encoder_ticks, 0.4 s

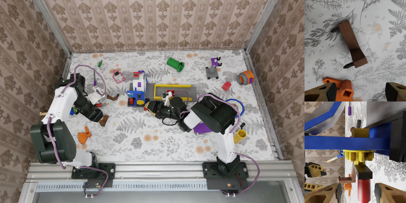R joints 40 118 38 65 -26 77, 304 49 58, 37 90 -24, 1 -26 -97, 34. L joints 7 84 65 -73 11 42, 237 302 115, -2 -19 -98, -59 -79 16, 50. Camera -158 1 948, 49 3 -87, 0 -100 -3
2506,3394,2483,2792,1750,2920,34,2130,3001,2784,1220,2168,2531,50

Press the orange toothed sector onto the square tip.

2506,3394,2483,2792,1750,2920,35,2139,3017,2757,1188,2034,2396,51
